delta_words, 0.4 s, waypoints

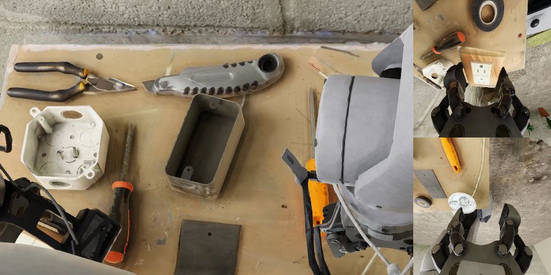R 41 852 282, 0 100 0, 99 0 -16, 83. L -316 904 312, 7 100 -4, -45 0 -90, 72. Camera 979, -13 89 43, 99 14 0

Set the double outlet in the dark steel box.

R right 0 tipaway 0 open 1 L right 64 up 3 away 51 tipaway 2 cw 29 tipleft 1 close 41
